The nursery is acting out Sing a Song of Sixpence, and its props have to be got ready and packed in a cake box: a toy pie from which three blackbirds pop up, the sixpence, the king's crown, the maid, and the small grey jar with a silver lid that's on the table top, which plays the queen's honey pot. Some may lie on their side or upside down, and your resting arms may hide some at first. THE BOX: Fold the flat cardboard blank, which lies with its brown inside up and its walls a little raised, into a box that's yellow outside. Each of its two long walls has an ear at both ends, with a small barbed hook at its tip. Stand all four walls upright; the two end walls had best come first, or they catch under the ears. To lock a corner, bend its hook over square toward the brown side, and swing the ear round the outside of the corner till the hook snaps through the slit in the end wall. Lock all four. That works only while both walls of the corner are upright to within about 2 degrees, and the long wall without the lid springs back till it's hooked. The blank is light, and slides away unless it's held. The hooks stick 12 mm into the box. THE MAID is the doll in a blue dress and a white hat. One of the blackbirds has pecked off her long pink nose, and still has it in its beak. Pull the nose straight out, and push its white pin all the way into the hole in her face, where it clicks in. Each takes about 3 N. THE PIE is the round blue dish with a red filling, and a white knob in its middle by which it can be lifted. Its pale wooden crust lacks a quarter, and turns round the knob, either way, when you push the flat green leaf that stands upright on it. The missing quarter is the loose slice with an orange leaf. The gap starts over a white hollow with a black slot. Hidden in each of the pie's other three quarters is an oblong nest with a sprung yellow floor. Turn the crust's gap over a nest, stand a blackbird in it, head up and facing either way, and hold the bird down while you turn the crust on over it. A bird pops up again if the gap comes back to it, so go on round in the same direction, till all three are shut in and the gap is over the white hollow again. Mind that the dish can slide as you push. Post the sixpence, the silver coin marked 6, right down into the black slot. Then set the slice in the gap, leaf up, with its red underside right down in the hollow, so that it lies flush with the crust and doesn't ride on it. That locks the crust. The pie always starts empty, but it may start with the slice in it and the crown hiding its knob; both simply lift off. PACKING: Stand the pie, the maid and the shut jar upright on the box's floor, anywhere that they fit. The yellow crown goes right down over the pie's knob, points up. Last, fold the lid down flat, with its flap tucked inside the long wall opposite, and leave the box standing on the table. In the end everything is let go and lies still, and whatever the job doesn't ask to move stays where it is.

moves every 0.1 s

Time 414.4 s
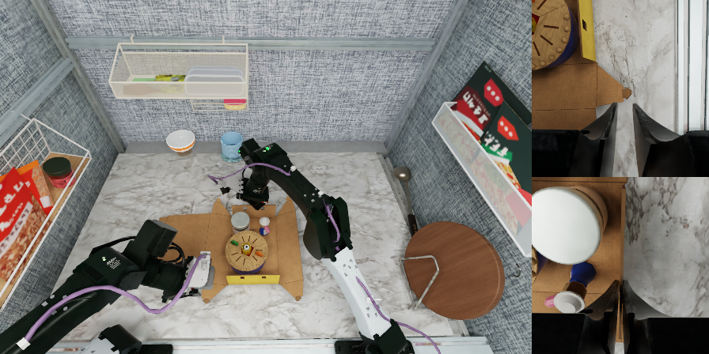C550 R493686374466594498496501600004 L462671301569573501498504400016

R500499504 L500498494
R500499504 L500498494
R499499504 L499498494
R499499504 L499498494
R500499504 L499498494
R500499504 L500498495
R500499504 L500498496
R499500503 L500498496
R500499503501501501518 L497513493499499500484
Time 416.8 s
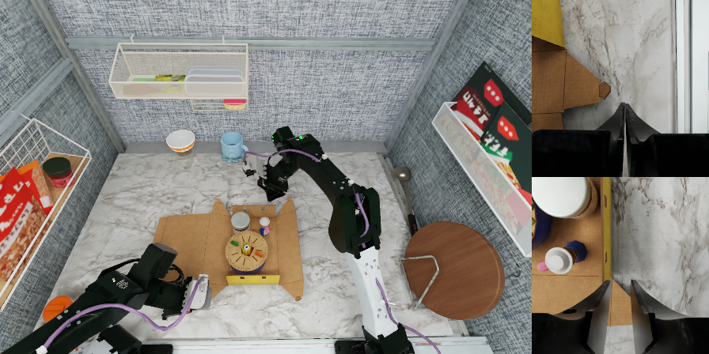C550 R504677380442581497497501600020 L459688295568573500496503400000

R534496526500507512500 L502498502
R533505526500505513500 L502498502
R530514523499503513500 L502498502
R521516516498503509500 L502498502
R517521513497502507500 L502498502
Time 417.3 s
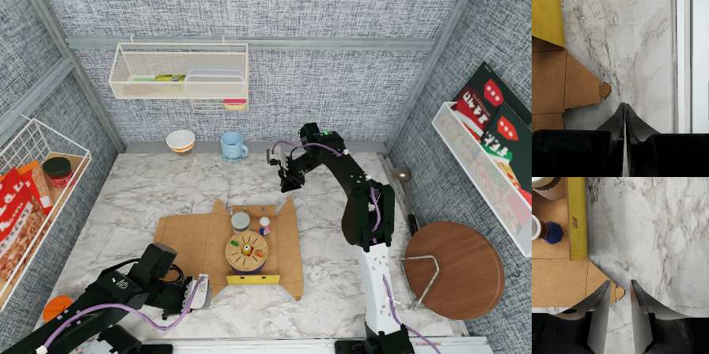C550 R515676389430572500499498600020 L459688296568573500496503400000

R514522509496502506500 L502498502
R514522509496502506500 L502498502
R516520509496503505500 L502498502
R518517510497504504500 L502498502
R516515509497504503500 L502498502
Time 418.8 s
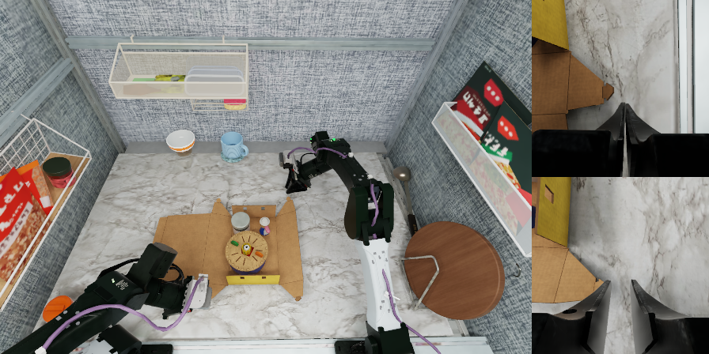C550 R520685394421562498494495600020 L459688296569573501496505400000

R509506500494505499500
R509506500494506499500
R509506499494506498500
R509506499494506498500
R509507498493506498500
R509507498493506498500
R509507498493506498500
R509507498493506498500
R509507498493506498500
R509506498493506498500
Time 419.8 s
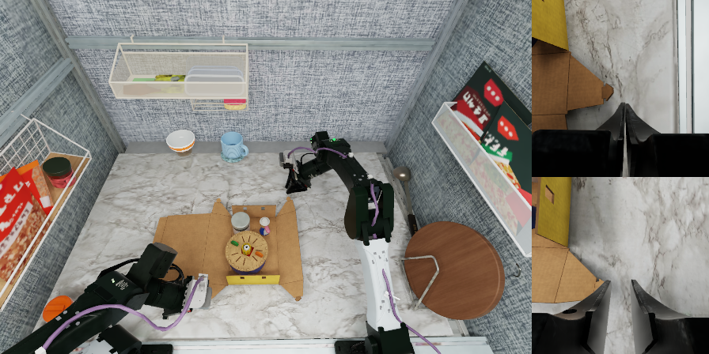C550 R520685393421562498494497600020 L459688296569572501496504400000

R508505499494505498500
R506504500496503499500
R504504499497502499500
R503504500
R502503500
R502503500
R502503500
R502503500
R502503500
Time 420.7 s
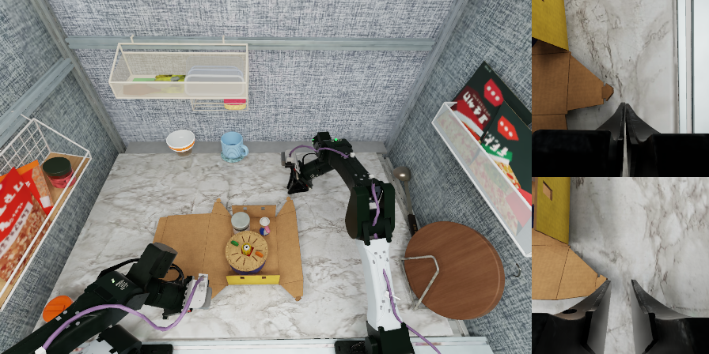C550 R521685394421562498497499600020 L459688296569572501496504400000

R502503500
R502503500
R502502501
R502502501
R502501501
R502501501
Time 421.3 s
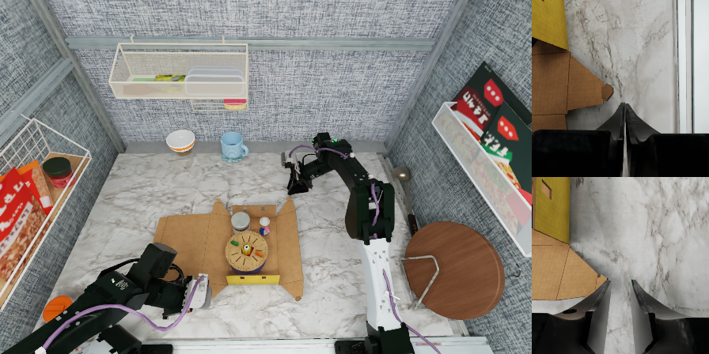C550 R521686393421562498497500600020 L459688296569572501496504400000

R502500501
R502500501
R502500501
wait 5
R499505502499502499480 L504505500
R497510502498503499480 L508509499500499499500
R496516502498504499489 L511514499
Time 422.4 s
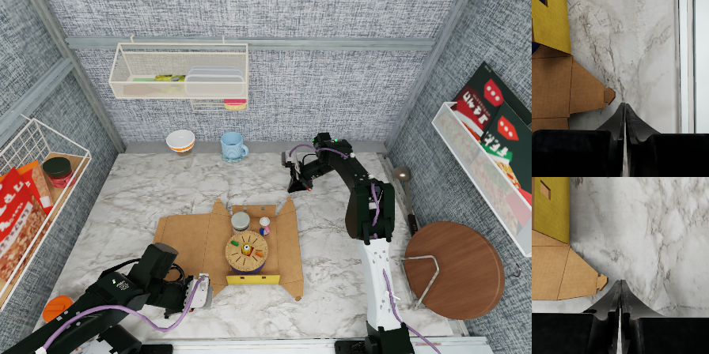C550 R522687393421562498500503600000 L461688296570571501496505400000

R495521502497504498500 L511518497
R495517499500501498500 L509517502499496501500
R495509499504499499500 L508514507500495502500
R496506495507496499500 L504511512499493502500
R496498493511494499500 L501508514497492502500
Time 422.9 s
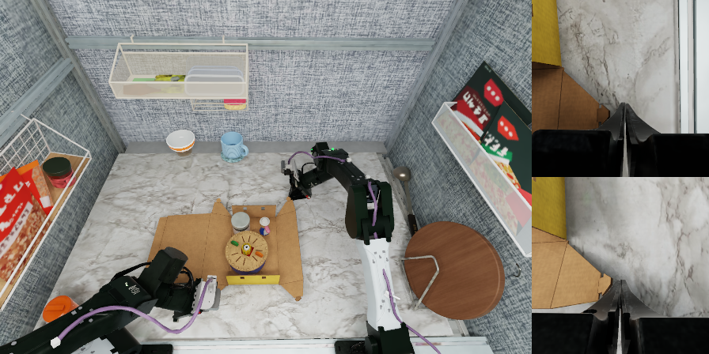C550 R522697390422563496502509600000 L465693296571571499498501400000

R494485497518490500500 L499505515494489502500
R493474500524487500500 L498501514491486502500
R492473500525486500500 L501496514489485501500
R491476499525485500500 L503492515489485500500
R490478497523485500500 L504491515489485499500
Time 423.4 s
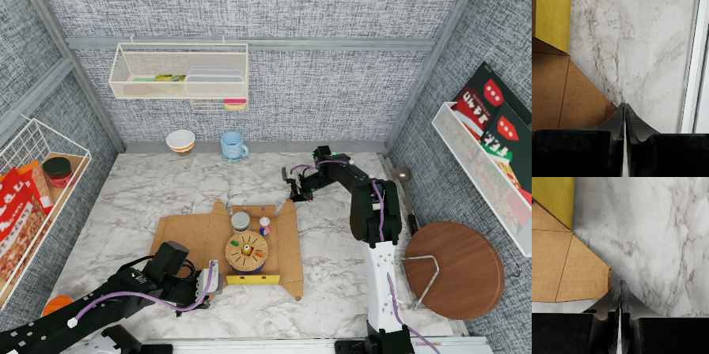C550 R523696389422563498492492599000 L464694299569572501514488402000

R490479496522485500500 L503493513489486499500
R490480494520486500500 L502493512489487500500
R490481492518487500500 L503493511489488500500
R490481490517487499500 L503494511490489500500
R489482489516488499500 L502495509490489499500
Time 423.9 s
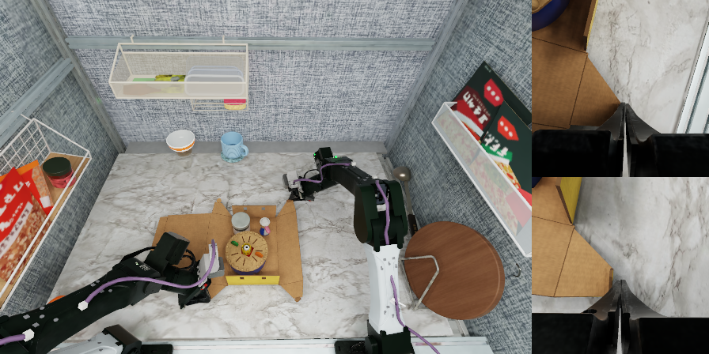C550 R523694388422562501480474594000 L465693303569572502529475407000

R489483488514489499500 L501496507491491499500
R489484488512490499500 L501495507492492499500
R489485488509491499500 L502494507494494500500
R489486488508491500500 L502494506495495500500
R489486490506493500500 L502493503497497500500
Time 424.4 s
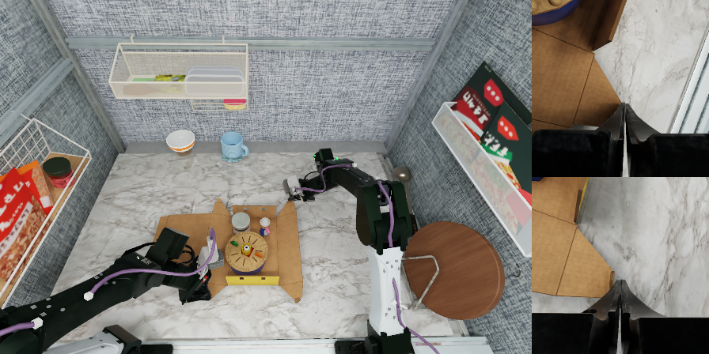C550 R522693387422563502473464589000 L465692304570572502536467413000

R489485492504494500500 L502493500
R492482492500498500500 L495492499504503501500
R496479493496501500500 L489490499509508501500
R502476493490506500500 L482488500514514501500
R508473494484511500500 L477488500518518501500
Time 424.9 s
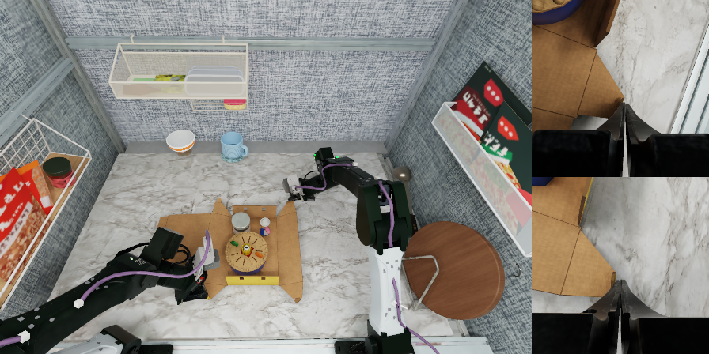C550 R522691386422563500474468591000 L462689304570571504532474409000

R513476495482514500500 L476496498518521502500
R517482496481515500500 L476503497519523502500
R518495495482514500500 L478510496517523502500
R515504495484511500500 L481515494515521502500
R510511495487508501500 L484517491511518502500
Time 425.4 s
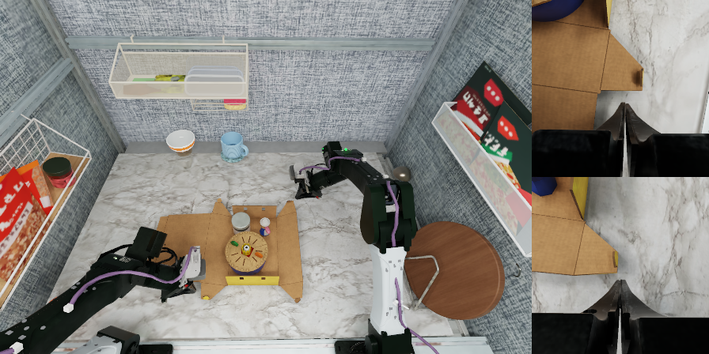C550 R529687386423563501490487599000 L454690307570572507513496401000

R504510496491505501500 L489515488506514502500
R503508498493504501500 L494510489503510501500
R503505499495504501500 L497507489500507500500
R503506499495504501500 L498507488498505500500
R504507499495504501500 L499506488496503500500
